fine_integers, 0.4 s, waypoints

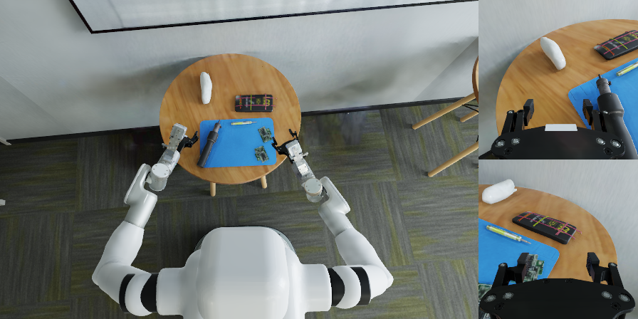R 522 -168 89, 91 33 -27, 38 -91 16, 62. L 551 201 101, 83 -27 -50, -39 -90 -17, 65. Camera 51 -5 1319, 30 1 -95, -3 -100 -2
52237,-16761,8900,-23415,-6166,-18304,6218,55133,20108,10145,25849,-6672,15416,6460

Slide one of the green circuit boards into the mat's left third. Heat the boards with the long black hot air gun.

45219,-9881,3985,-24304,-5062,-15633,6113,50998,13174,7002,27584,-5705,10425,6369
